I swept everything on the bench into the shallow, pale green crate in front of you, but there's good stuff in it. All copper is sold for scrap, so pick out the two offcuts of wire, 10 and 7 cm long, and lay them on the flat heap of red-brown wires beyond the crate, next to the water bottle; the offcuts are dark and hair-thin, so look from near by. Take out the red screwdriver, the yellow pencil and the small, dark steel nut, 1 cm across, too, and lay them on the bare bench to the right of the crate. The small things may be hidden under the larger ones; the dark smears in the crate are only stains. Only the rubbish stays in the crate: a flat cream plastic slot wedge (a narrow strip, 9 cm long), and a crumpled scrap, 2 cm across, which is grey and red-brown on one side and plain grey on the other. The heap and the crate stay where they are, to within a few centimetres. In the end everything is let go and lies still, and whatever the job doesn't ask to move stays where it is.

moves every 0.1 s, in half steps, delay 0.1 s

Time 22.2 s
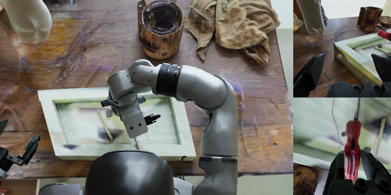C571 R488692310499600504410501456026e532637298 L433679294537525590593498463082e446690230

R502506501501500498476
R502506501499500498476
R502494501
R502482501
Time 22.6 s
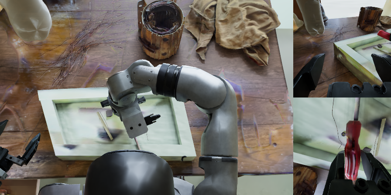C571 R488692310499600504410501456026e532637297 L433679294537525590593498463082e446690230

R511462501
R518448505
R521454507
R519468503
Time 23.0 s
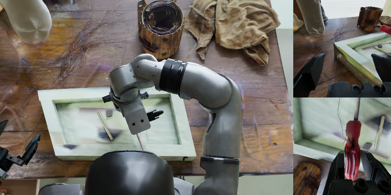C571 R490685311500600505410502456026e534634297 L433679294537525590593498463082e446690230

R511482501
R506490500
R499496498
hold
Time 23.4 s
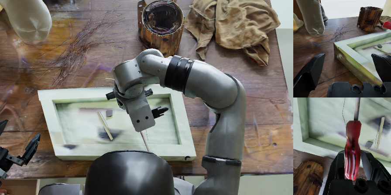C571 R492683311500600504410502456026e535632297 L433679294537525590593498463082e446690230

R500496500
R500496500
hold
hold
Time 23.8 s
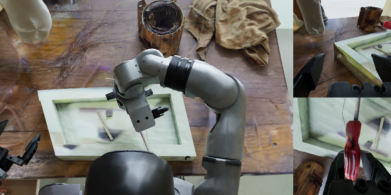C571 R492683311500600504410502456026e536632296 L433679294537525590593498463082e446690230

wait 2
R522500504500502500490
R544500508500506500490
R585504513498512501490
R612508514498514499490
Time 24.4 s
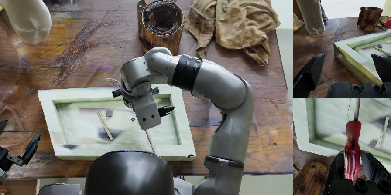C571 R498682313498600503408500461026e543632294 L433679294537525590593498463082e446690230

R640510518497516497490
R646510515497516497490
R651510518497516497490
R651510520497516497490
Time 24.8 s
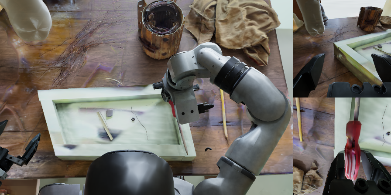C571 R528683317499600502403500475026e558633288 L433679294537525590593498463082e446690230

R652510522497516497490
R654506521497518497490
R654512521496518495490
R651518520496520495490
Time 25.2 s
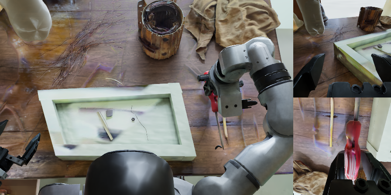C571 R551684322496600502401496484026e563635285 L433679294537525590593498463082e446690230

R644550511492518488490
R635580506490518488490
R607592505494512487490
R580592502499506488490
